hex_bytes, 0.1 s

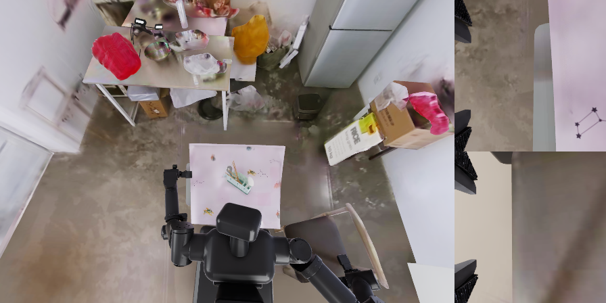R 630 1372 -239, -8 98 -21, 99 10 10, 82. L -413 1362 439, -19 95 25, 2 26 -97, 82. Camera 1889, -1 90 43, 100 1 0

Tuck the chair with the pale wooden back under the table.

800800800800800800000800800800800800800000
